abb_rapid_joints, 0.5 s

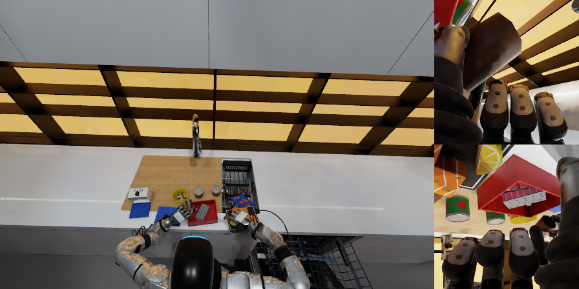R joints 0 -93 14 -18 -1 -33 -3, 242 -124 119, -1 54 -84, -74 -57 -36, 56, tips -11 -61 143, -10 -132 145, 3 -82 91, 19 -84 92, 32 -91 84. L joints -54 68 -97 -3 57 38 58, 336 84 88, 79 -42 -44, 0 -72 69, 36, tips -4 79 139, -3 128 141, 6 89 85, 19 95 84, 32 100 78. Camera -66 -42 963, 71 -1 -71, 1 -100 3
T_ROB_R: MoveAbsJ [-0.3,-93.0,13.7,-17.5,-0.5,-32.7,-2.9], vmax, fine, tool0;
T_ROB_R: g_MoveTo 56.0;
T_ROB_R: Set_thumb [-10.5,-60.8,143.4];
T_ROB_R: Set_index [-10.3,-132.1,145.1];
T_ROB_R: Set_middle [3.4,-82.5,91.3];
T_ROB_R: Set_ring [18.7,-84.1,91.8];
T_ROB_R: Set_little [31.9,-91.1,84.5];
T_ROB_L: MoveAbsJ [-54.4,68.4,-97.2,-2.8,56.9,37.9,57.5], vmax, fine, tool0;
T_ROB_L: g_MoveTo 35.6;
T_ROB_L: Set_thumb [-4.1,78.5,139.1];
T_ROB_L: Set_index [-3.3,127.9,140.9];
T_ROB_L: Set_middle [5.9,88.8,85.3];
T_ROB_L: Set_ring [18.9,95.1,84.5];
T_ROB_L: Set_little [32.4,100.1,78.4];

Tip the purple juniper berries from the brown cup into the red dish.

T_ROB_R: g_MoveTo 59.1;
T_ROB_R: Set_thumb [-10.3,-61.7,143.4];
T_ROB_R: Set_index [-9.9,-131.3,145.1];
T_ROB_R: Set_little [31.9,-91.1,84.6];
T_ROB_L: MoveAbsJ [-60.0,72.1,-95.8,-3.3,41.4,15.8,54.5], vmax, fine, tool0;
T_ROB_L: g_MoveTo 21.1;
T_ROB_L: Set_thumb [-4.2,78.4,139.1];
T_ROB_L: Set_index [-3.3,127.8,140.9];
T_ROB_L: Set_ring [18.9,95.1,84.4];
